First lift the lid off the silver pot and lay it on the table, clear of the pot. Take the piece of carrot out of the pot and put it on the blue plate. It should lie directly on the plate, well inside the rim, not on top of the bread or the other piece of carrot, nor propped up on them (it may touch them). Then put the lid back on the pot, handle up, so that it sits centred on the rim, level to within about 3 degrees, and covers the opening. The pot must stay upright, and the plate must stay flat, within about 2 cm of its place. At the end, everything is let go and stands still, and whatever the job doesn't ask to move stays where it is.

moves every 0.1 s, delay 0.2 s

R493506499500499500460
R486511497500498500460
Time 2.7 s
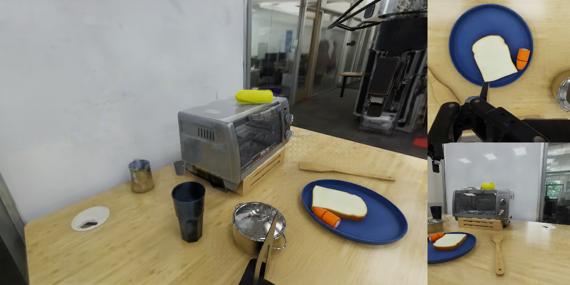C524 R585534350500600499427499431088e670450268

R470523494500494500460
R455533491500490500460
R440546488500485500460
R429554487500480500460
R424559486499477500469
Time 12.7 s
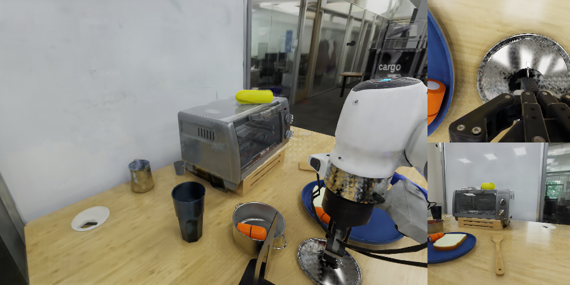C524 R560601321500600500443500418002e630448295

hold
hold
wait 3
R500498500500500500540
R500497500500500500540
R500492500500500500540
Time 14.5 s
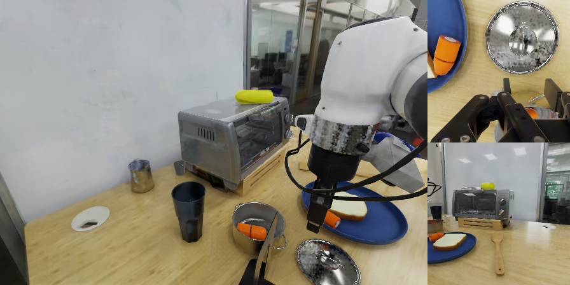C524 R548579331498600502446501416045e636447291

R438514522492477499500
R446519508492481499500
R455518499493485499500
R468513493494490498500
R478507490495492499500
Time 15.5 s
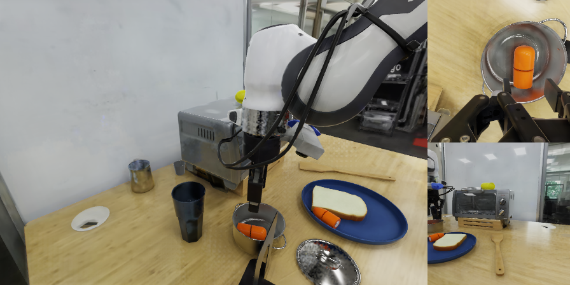C524 R523583341497600496471495404045e618454304

R500499492497497499500
R500499494498497499500
R500500497
hold
hold
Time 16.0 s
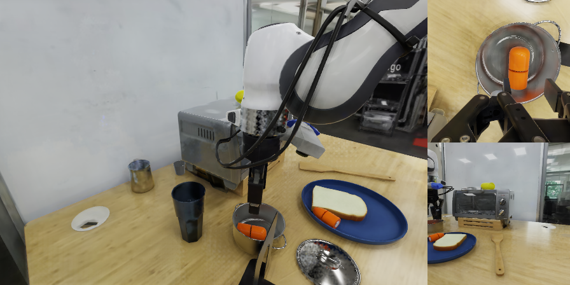C524 R523582339498600494474493404045e618454304

hold
hold
hold
hold
hold
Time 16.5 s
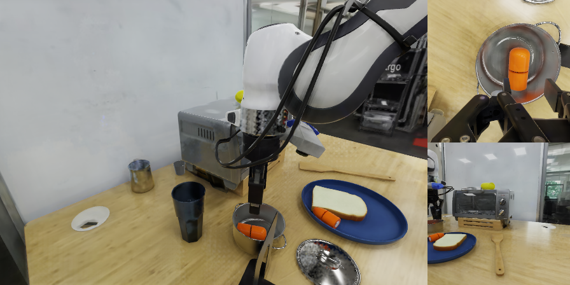C524 R523582339498600493474493404045e617454305

R499505499500501500500
R499511500
R498522500500503500500
R497531500500505500500
R495538500501505501500
R494541499501504502500
R495537499501504502500
R496531500502503502500
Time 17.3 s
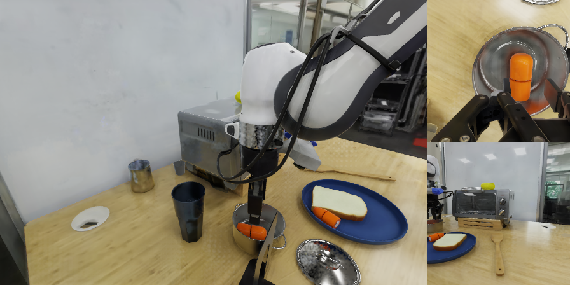C524 R524592338500600492473492404045e613457307

R496522500502503502500
R496515501502503502500
R497509501502503502500
R497505502502502502500
R497503502502502502500
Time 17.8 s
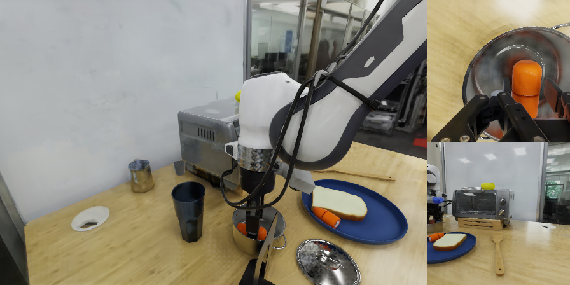C524 R523601337500600491472491404045e608460310

R497501502502502502500
R497501502502502502500
R497501502502502502500
R497501502502502502500
R498501501502502501500
hold
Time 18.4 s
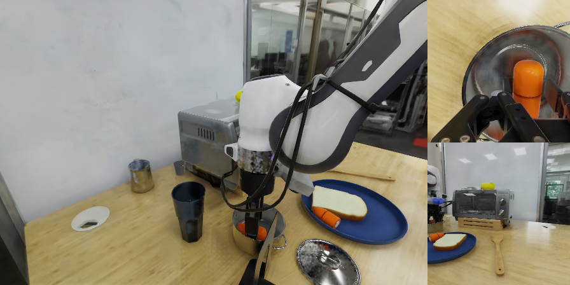C524 R523602338498600492472492405045e608461310

hold
hold
R502500499
R502500499
R502499499
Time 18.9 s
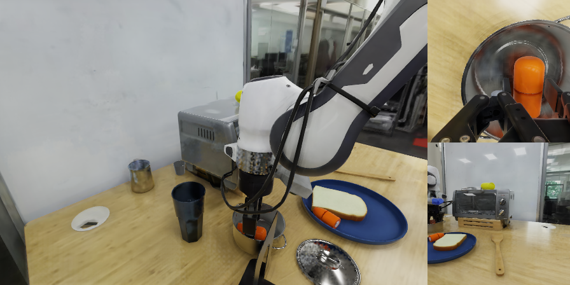C524 R522602338498600493470493405045e607461310

hold
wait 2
R501498500500500500460
R501498500500500500460
R501498500500500500460
R501498500500500500468
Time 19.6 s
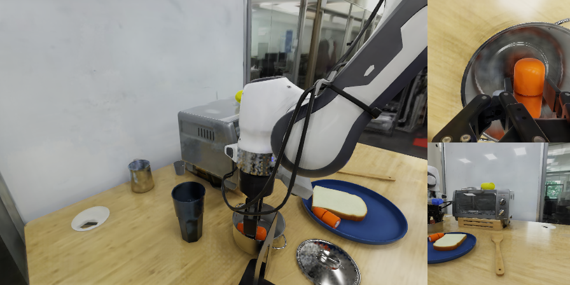C524 R522602338498600493470493405032e607461310

R501498500500500500468
R501498500500500500468
hold
hold
hold
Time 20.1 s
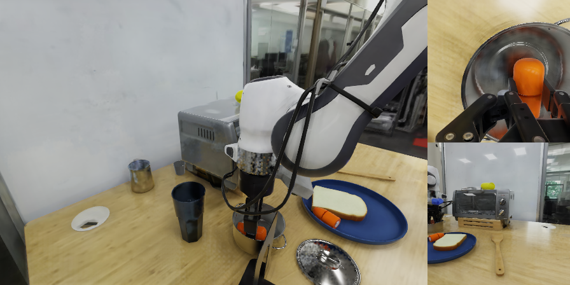C524 R522602338498600493470493405032e608461310

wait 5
R500496500
R501492500
R502481500
R504471500
R510454501
R514440502
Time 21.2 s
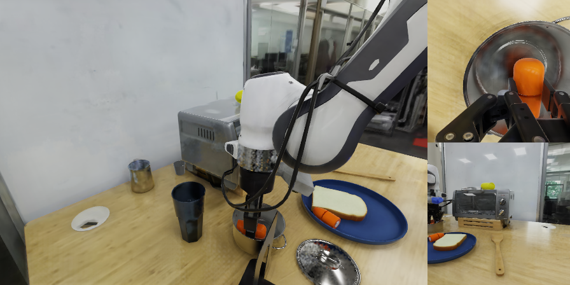C524 R522599338497600494470493405032e611459308

R535444517
R555453530
R578474532499488500490
R592490529499477500490
R599500514500464500490
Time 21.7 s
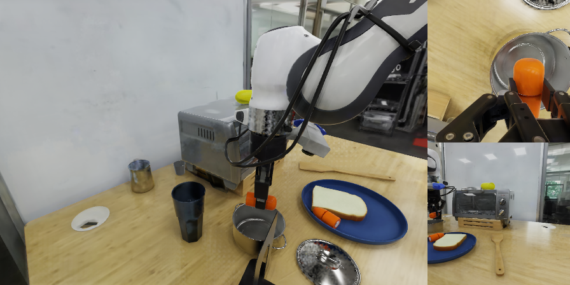C524 R533581346498600496471495404032e623452303

R599502503500456501490
R597502496501449503490
R596500495502445504490
R596500496503444505490
R597499498504444505490
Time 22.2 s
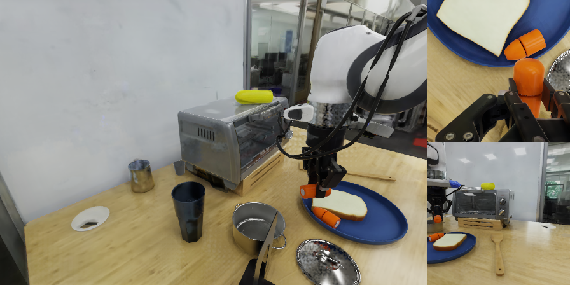C524 R570583351503600495523494403032e641447294

R589506499504450505490
R580513499504456505490
R558524499503467505490
R539532500503476504490
R520533503502485503490
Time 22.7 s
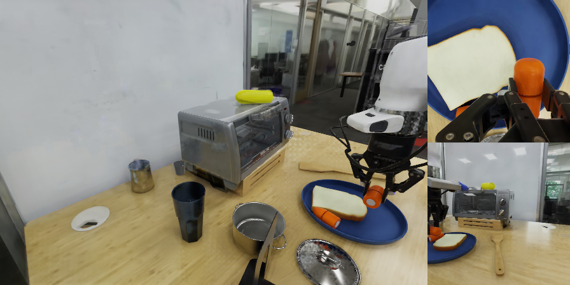C524 R604588350502600498573497432032e657446285

R509531506502491501490
R504526509501494500490
R501522511501496500490
R500516512500497500490
R499512512
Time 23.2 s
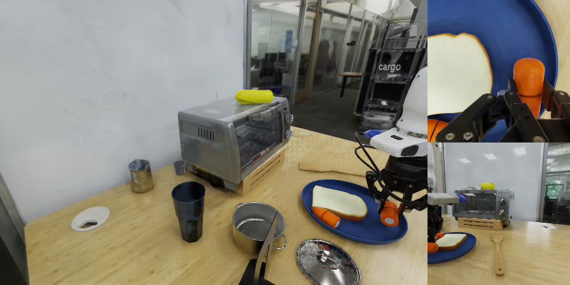C524 R609598348500600500580499441032e656446288

R498506512
R496503512
R495501512
R495500512
R495500512
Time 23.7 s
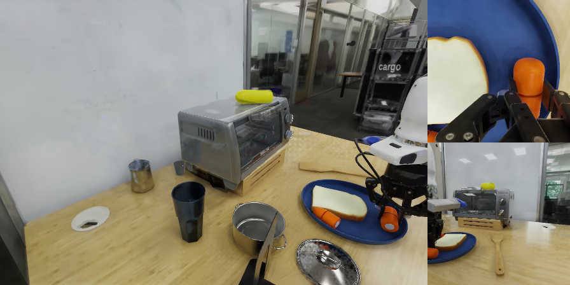C524 R610601348501600499581499441032e652446292

R495500512
R496500511
R497501507
R498501504
hold
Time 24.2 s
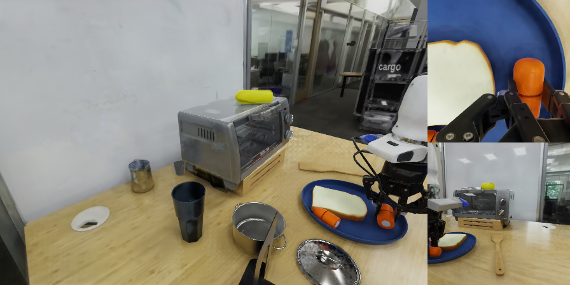C524 R609601350500600500582500442032e651446293

hold
hold
hold
hold
hold
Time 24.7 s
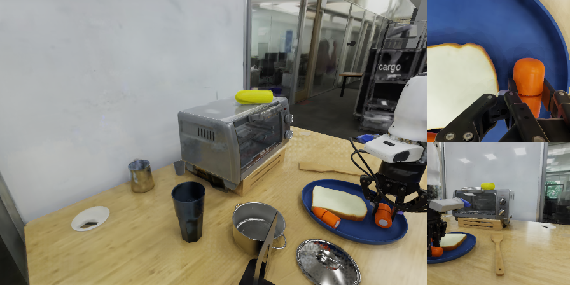C524 R609601351500600499582499442032e650446294

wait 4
R500498499501500500514
R500498499501500500509
R501494498501500500509
R501491498
R501482497
R501473496
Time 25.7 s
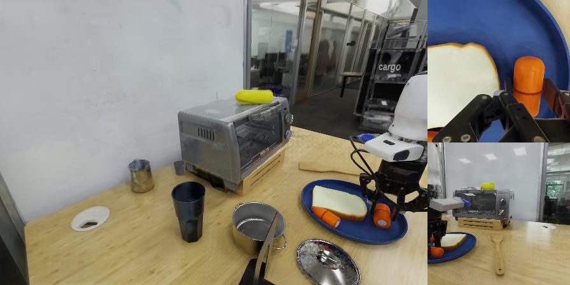C524 R608600351499600500582501442041e652446292

R491464488499509499500
R480457482500517499500
R466463475500529499500
R456472470500538499500
R450485466499546498500
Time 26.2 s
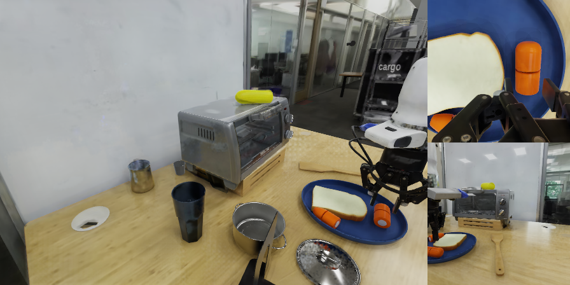C524 R603590348498600500574502433041e658446284

R448494465498552497500
R447500465497556497500
R446503466497558497500
R445505467497557497500
R444507467497556497500
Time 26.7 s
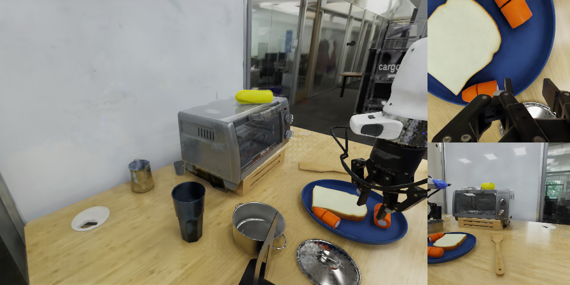C524 R584585336497600502519503402041e657447278

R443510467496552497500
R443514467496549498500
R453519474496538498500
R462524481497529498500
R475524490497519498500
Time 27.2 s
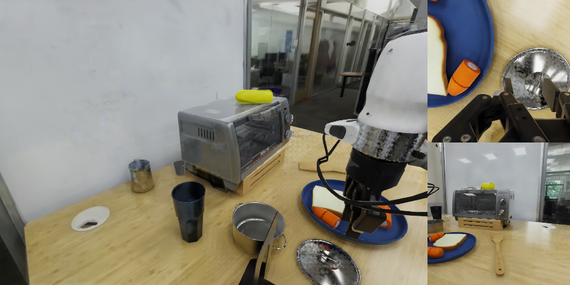C524 R565586324498600502458501409041e647446280

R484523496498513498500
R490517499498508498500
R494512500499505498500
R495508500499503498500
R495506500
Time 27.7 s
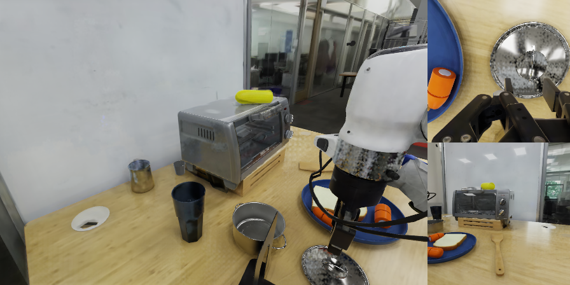C524 R560591321498600500444499417041e639446286

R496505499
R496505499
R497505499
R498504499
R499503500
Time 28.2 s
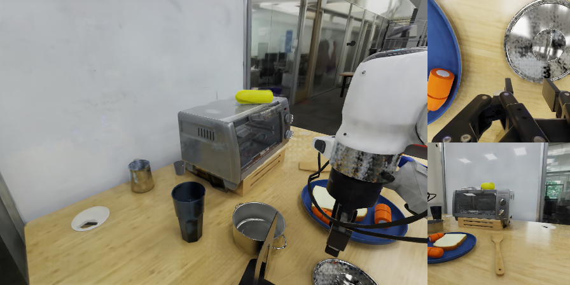C524 R559592321499600500443500418041e637446287

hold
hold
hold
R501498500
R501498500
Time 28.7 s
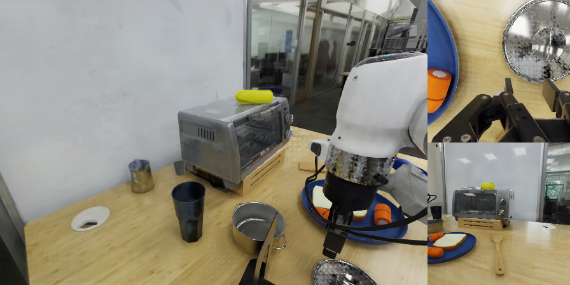C524 R559593321500600499442499418041e636447288

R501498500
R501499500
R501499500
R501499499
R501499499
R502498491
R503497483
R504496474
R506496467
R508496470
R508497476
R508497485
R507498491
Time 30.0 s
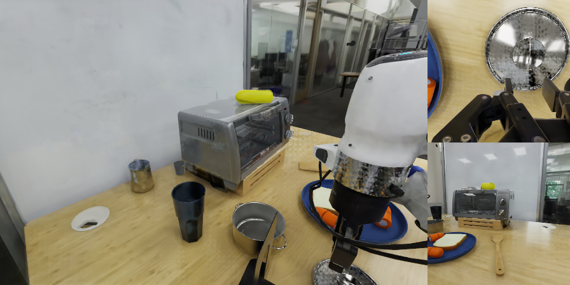C524 R558592312500600500443500418041e637446285

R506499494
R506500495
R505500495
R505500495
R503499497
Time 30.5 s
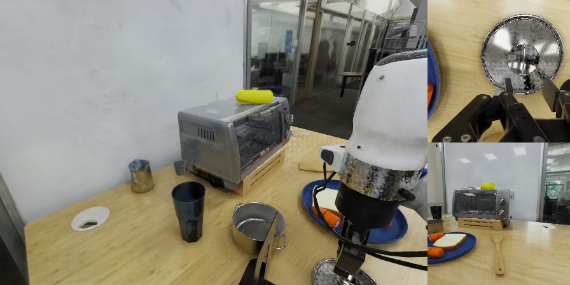C524 R559592311500600500442500418041e639446283

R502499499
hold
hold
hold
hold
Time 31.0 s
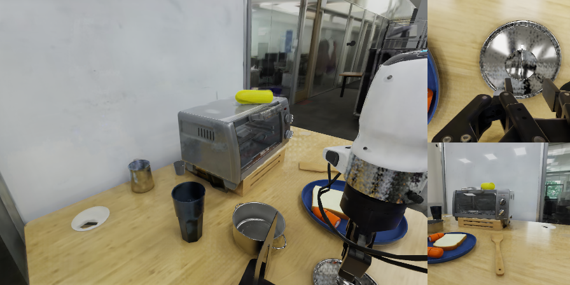C524 R560592310500600500442500419041e640446282

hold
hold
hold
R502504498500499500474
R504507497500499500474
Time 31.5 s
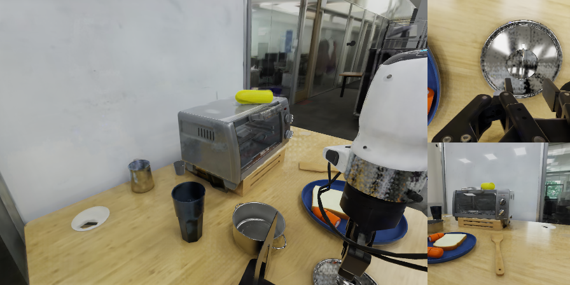C524 R560592310500600500442500418041e640446282

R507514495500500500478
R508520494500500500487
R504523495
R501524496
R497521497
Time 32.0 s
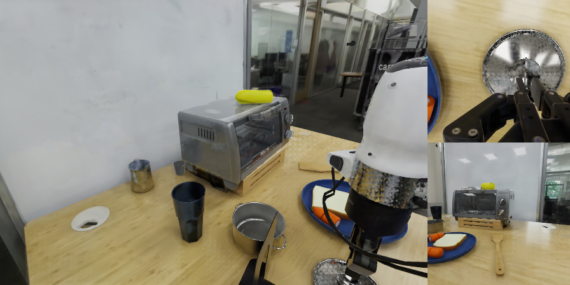C524 R564595309502600499443500418015e639446283

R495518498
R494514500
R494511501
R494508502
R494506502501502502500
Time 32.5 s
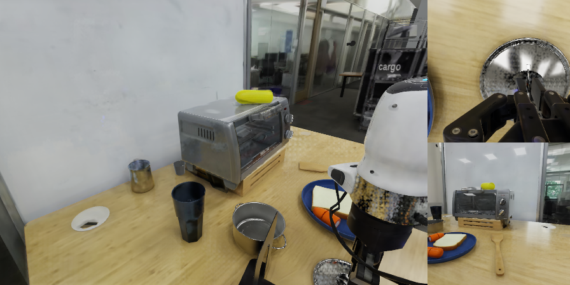C524 R564600308502600499444500417015e635447287

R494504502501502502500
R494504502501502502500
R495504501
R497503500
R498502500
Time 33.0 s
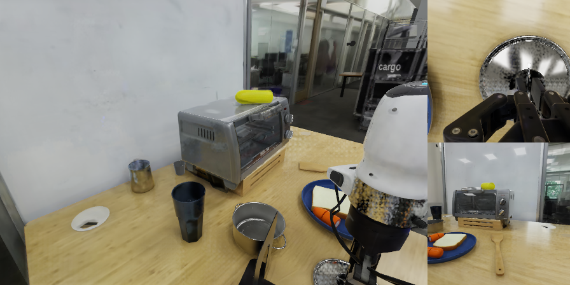C524 R563601308501600500443500418015e634447288

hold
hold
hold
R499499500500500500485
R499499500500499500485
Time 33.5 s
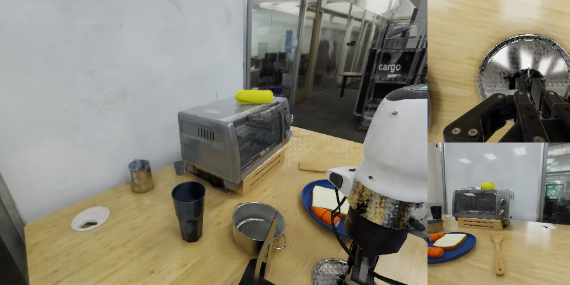C524 R563602308500600500442500418015e633447289

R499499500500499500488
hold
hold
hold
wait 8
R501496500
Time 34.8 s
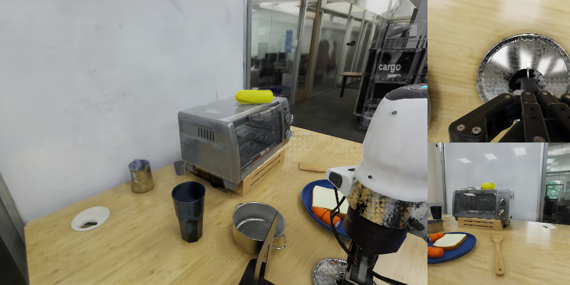C524 R563601308500600500443500418002e633447289

R501492500
R501481500
R501471500
R498453503
R496439507
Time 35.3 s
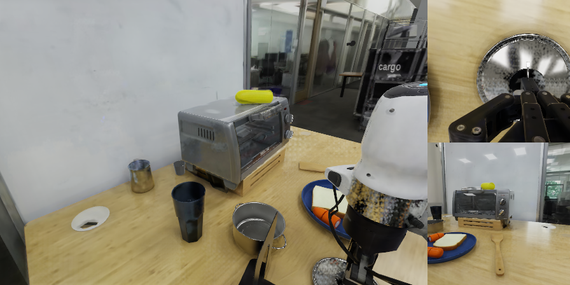C524 R562599308501600499443499418002e635447287

R483441527
R471449545
R460468560
R454486572
R447500573498502498498
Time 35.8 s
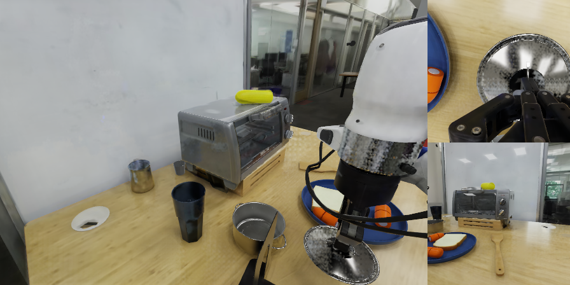C524 R555580318499600502444501417002e642446283

R439509571497501498497
R438513546496501498497
R439514523496502498498
R451514504497503498497
R462512494498503498498
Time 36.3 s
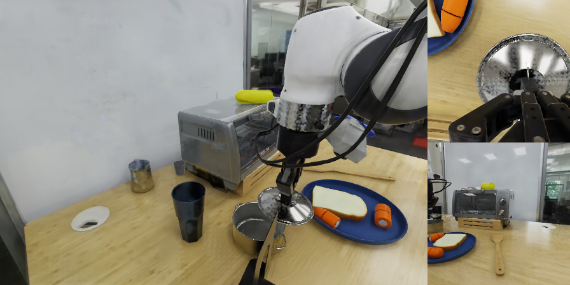C524 R536579341498600502445501417002e629449297

R476511491498503498498
R486509493499503498498
R493507496499503499498
R497504498
R498503499
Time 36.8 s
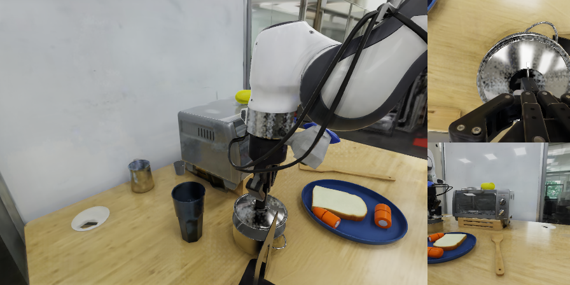C524 R526582339499600500444499417002e621453305

R498502499
R499502499
R499502499
R499502499
R499502499
